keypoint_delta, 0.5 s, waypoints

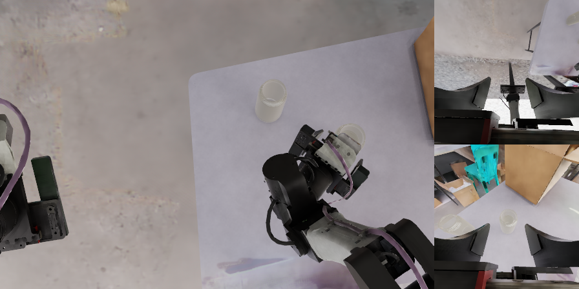R 232 940 270, 63 20 75, 77 -3 -64, 87. L -258 684 101, -8 89 46, 99 0 16, 87. Camera 1821, 0 96 28, 100 0 0

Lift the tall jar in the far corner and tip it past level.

R500500498505497499502498495
